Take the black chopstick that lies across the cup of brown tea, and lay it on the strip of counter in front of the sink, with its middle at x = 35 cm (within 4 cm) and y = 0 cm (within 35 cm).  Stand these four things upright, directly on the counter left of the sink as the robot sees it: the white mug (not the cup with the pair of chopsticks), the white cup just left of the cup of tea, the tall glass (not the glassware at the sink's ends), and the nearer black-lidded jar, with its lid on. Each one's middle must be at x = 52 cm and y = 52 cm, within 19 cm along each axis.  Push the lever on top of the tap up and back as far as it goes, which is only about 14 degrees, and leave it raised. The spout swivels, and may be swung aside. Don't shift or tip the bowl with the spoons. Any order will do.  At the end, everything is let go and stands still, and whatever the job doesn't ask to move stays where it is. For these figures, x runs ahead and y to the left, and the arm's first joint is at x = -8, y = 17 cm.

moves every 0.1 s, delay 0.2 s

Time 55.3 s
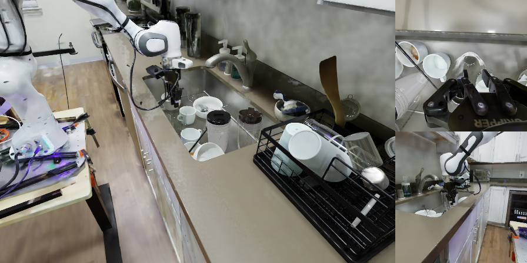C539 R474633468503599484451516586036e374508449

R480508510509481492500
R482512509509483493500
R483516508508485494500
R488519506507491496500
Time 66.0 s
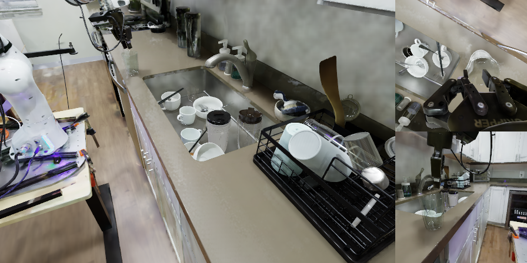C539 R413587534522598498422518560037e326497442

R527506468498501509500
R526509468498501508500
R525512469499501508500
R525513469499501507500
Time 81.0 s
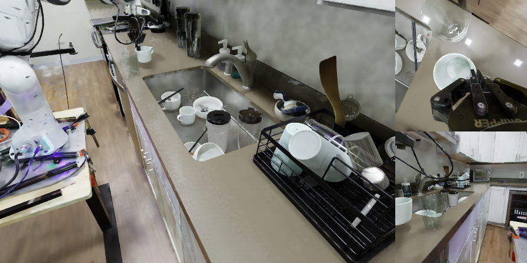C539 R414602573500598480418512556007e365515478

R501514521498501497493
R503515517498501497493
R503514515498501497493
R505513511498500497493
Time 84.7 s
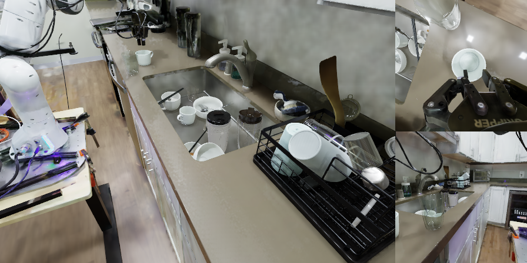C539 R420597581503598479424516563037e368522486

R519499455501509504500
R519503456501509504500
R519507457501508504500
R519511458502508503500
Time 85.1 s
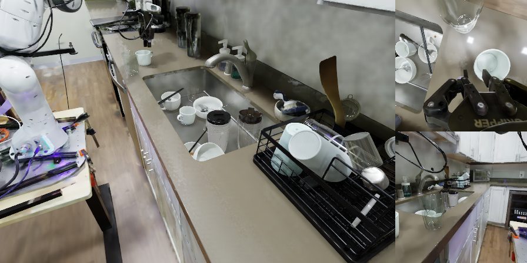C539 R430597569499598478431515571037e371520481

R519513459502508503500
R518514460502507503500
R518515461501507503500
R518517462501507504500
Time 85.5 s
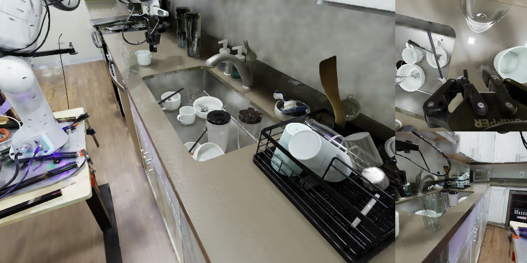C539 R440601559496598479438514577037e373518476

R517517463502507504500
R518519465502507504500
R518521466502507503500
R518522467502507503500
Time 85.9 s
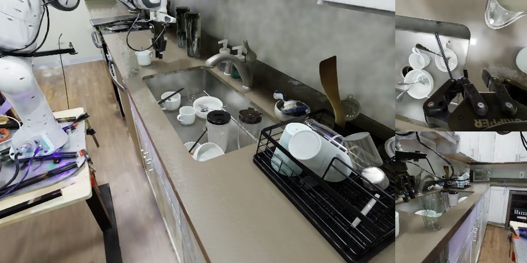C539 R449606548493597478444514581037e376518473

R518525469502506504500
R519526470502506504500
R520527471502506504500
R520527472502507504500
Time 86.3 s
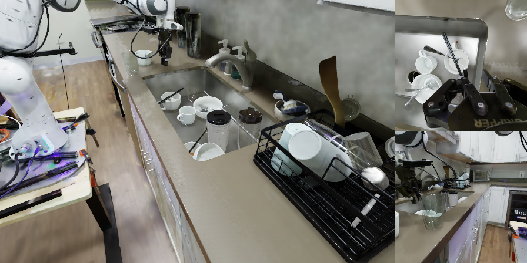C539 R457612537491597478450515585037e379519471

R521527472502507504500
R521526473502507504500
R522526474502507504500
R524525475503507504500
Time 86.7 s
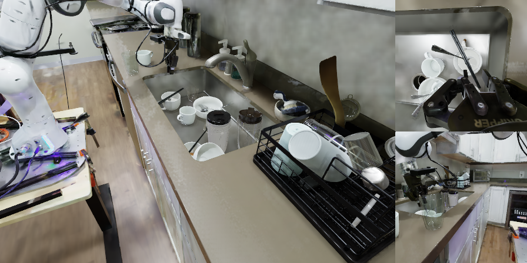C539 R465620528488597477455515588037e383522469

R525525476503507503500
R525526477503507503500
R525527477503507503500
R525527477503506503500
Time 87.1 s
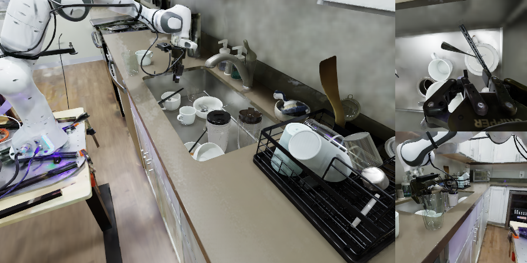C539 R473628518486596477462516591037e388526468

R524527478503506503500
R522525481504506503500
R517520487504505503500
R514518490504504503500
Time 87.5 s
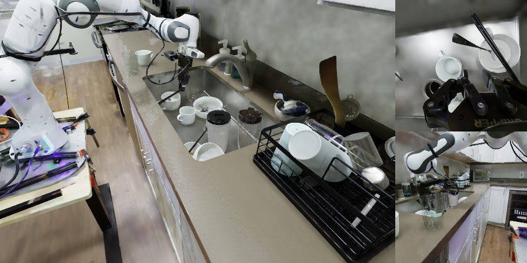C539 R480636509484596477467517593037e393531467

R510516493504504502500
R508514495504503502500
R505510498504502502500
R504508498504502502500
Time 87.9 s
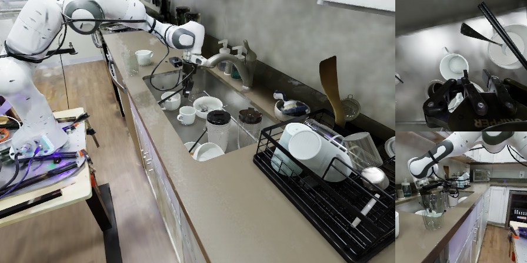C539 R485641504482596478471516594037e397535466

R503507499505502502500
R503508498505502502500
R503508497505502502500
R503509496504502502500
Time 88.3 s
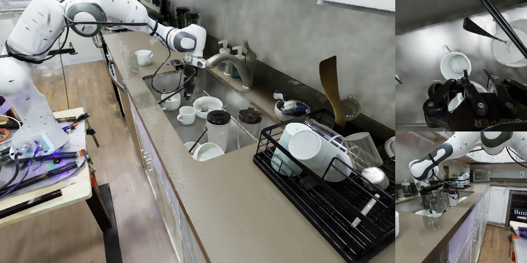C539 R486644503482596478472516595037e398537466

R502509497504502502500
R501506499504502502500
R500504501504501502500
R500502502504501502500
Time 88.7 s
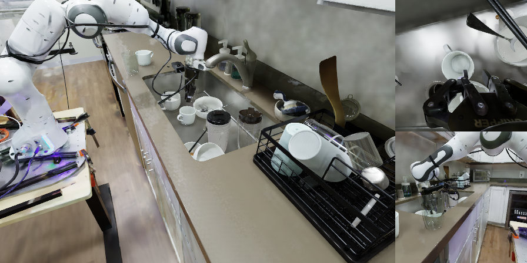C539 R487646501481596479473515595037e399538465

R500501502504501501500
R499501502504501501500
R499501502504501502500
R498501500503501502500
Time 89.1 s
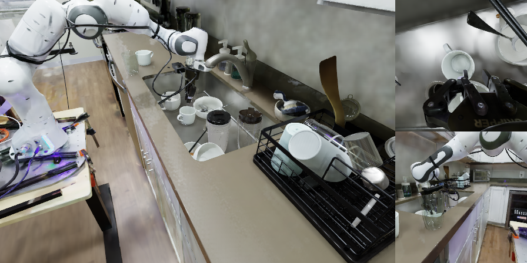C539 R488647501481596479473515595037e399539465

hold
hold
hold
R499500502
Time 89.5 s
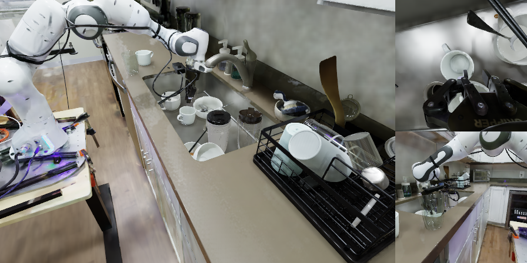C539 R488647501480596482474512596037e400539464

R499500501
R498504500
R497509499
R494519497
R492528495
R491530494
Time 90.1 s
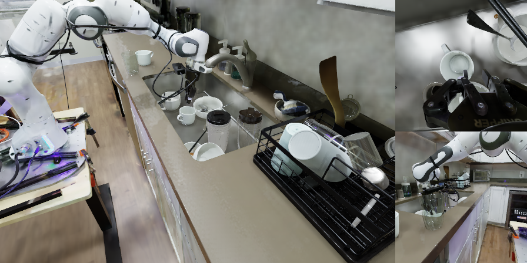C539 R487648501479596483474512596037e400539464

R491529492
R493522493
R494516493
R496508494500500499463
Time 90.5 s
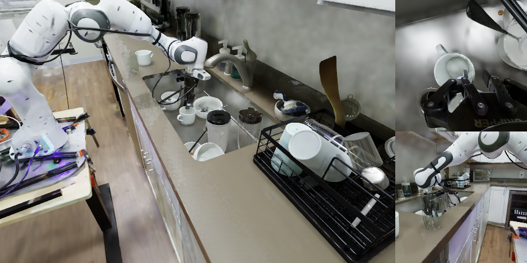C539 R485657501479596483473511596037e401541465

R497503495499500499463
R498500495499500499465
R498499496499500499475
R498499496499500499484
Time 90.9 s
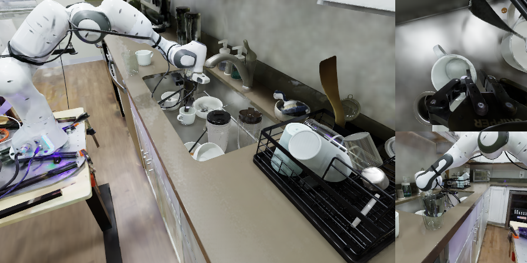C539 R485660500479596483473511596020e401542464

R497499496499500499492
R497497496499500499492
R496494495499500499492
R494487495
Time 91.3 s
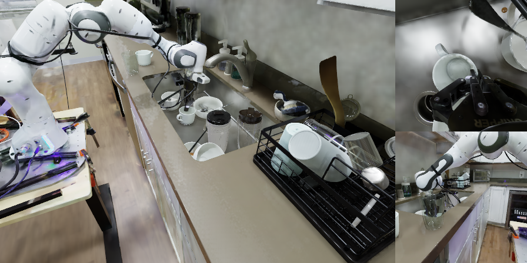C539 R485660500479596484473511596008e401542464

R492479494
R490467492
R490456492
R489450491
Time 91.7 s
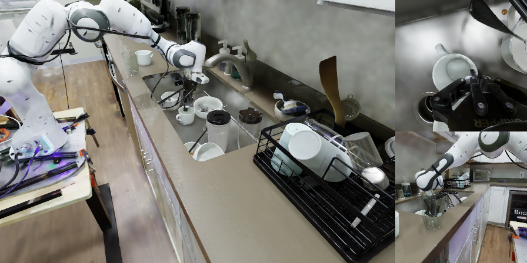C539 R484660500479596484473511596008e400540464

R486447491
R487458491
R488470493
R490481495
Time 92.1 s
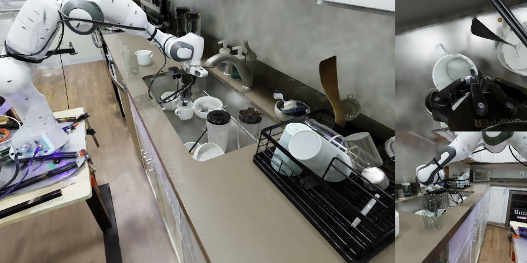C539 R483650499481597484473511596008e397534463

R492487496
R494489496
R496488497
R497487498
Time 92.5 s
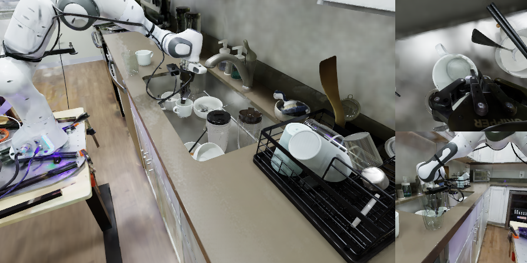C539 R481647498481597483473511596008e395531462

R497489499
R498494500
R498498500
R499502500
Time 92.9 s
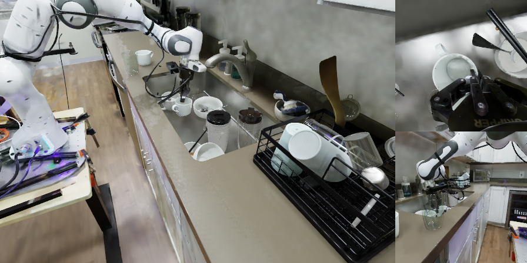C539 R480644497480596483473512596008e394530461

R500503500
R501503500
R502502501
R502501501
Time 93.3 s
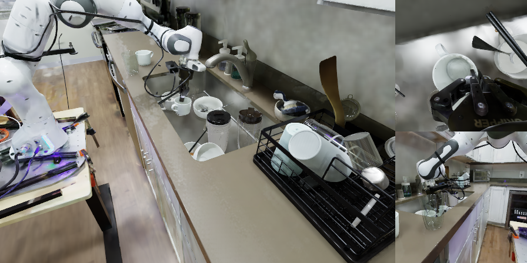C539 R480644497480596483473512596008e394529461

R502501501
R502501501
R502501501
R502501501
R504490507500504499492
R505478513500507497492
R504460524500512496492
R501445533500516495492
R492440543500521496492
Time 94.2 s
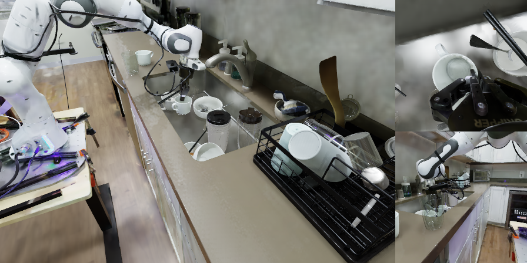C539 R481642499481597483477512597008e393529461

R484442549499524497492
R479453548499523499492
R477464544499521500492
R479472539499520500492
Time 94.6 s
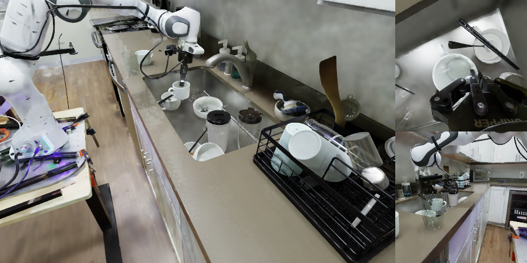C539 R479625511483598488498512599008e390525463

R479476536499520501492
R479477536499520501492
R478477537500519501492
R476476538500519501492
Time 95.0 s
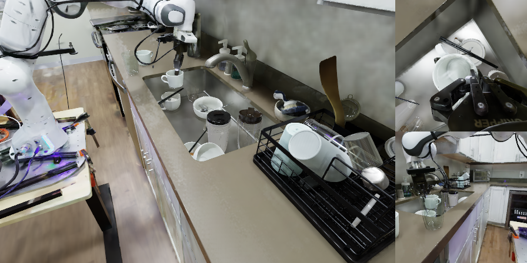C539 R473617523482598491518513598008e386523467

R474476538500519501492
R474477537499519501492
R472478537499519501492
R471479537500519502492
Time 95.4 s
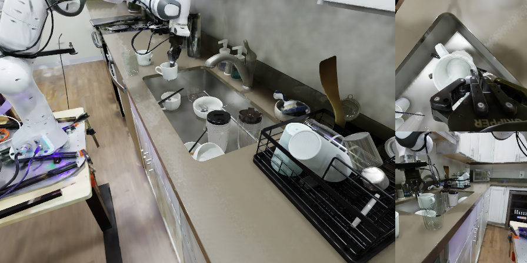C539 R467611534480598495536512592008e383522469

R470480536500519502492
R466484533500518502492
R463487531500518502492
R461491527500517501492
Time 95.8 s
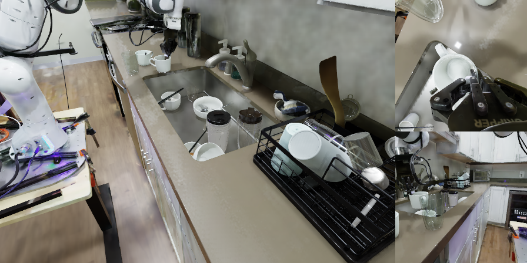C539 R459606546480598498553512584008e380520471

R470494518500512501492
R473500513500510500492
R477505510501509500492
R478508509501509501492
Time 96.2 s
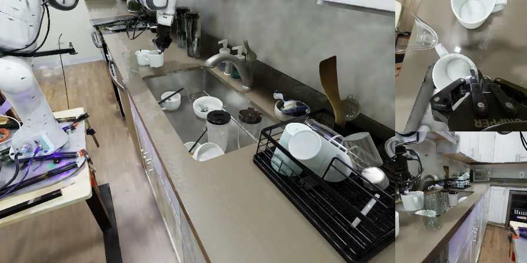C539 R449603554479598500564514576008e376518473

R482506507501507501492
R487507504501505501492
R491508503501503500492
R493508502
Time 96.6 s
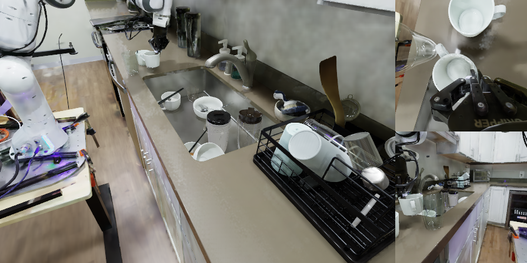C539 R444606556478598501568514572008e374517473

R494506502
R495505502
R495506502
R496507503
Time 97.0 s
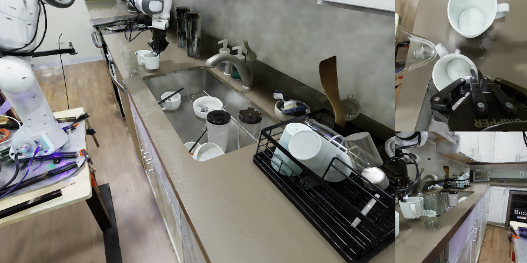C539 R443609556479598501569514571008e374517473

R496508503
R496505503
R497503503
R497501504
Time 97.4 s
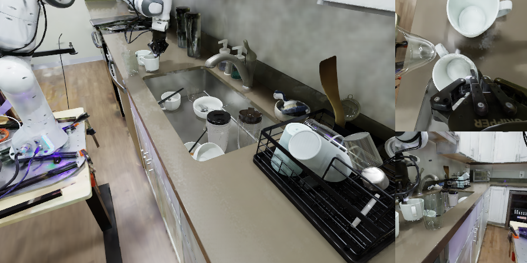C539 R443611556479598501569514571008e374517473

R497500504
R497500504
R497500503
R498500501
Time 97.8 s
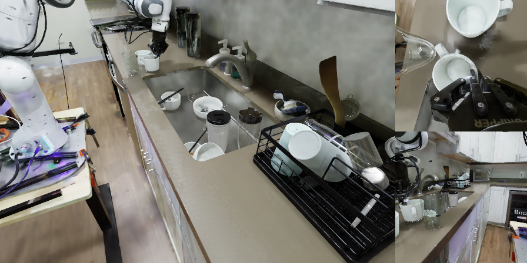C539 R443611557479598502569514571008e374517473

hold
R500499498
R501499498
R500499498
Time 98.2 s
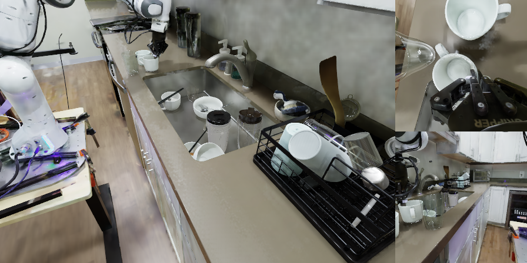C539 R442612558478598503570514570008e374517473

hold
hold
hold
hold
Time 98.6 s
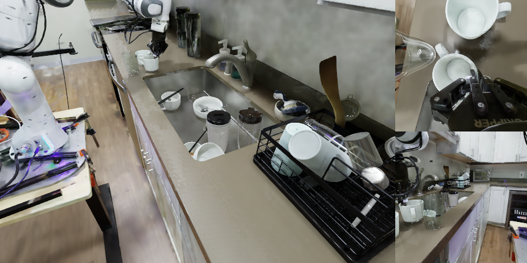C539 R442611557479598502570514570008e373516473

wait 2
R501500501500500500529
R501499501500500500529
R501499501500500500528
R501501500500500500520
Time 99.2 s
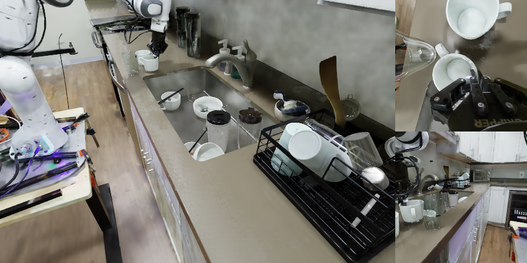C539 R442611557479598503570513570013e373516473

R503492499500500501510
R506480499
R510468494499498501493
R513460490499496502493
